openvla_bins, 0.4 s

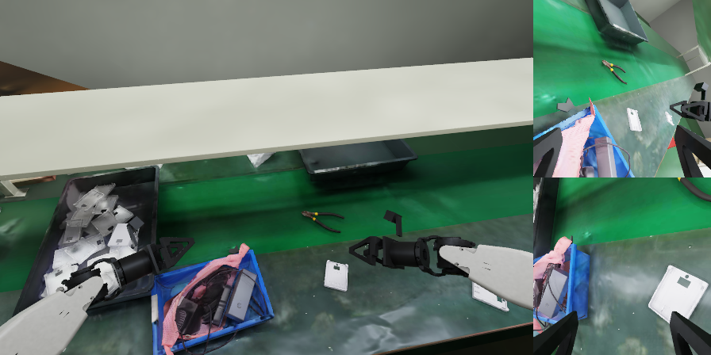R 252 199 704, -67 16 72, 73 31 61, 72. L -208 170 661, 74 -25 62, 54 -32 -77, 89. Base. Camera 808, 0 -71 -70

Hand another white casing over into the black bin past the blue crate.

121 144 145 99 172 112 254 128 128 128 128 128 128 255 128 128 128
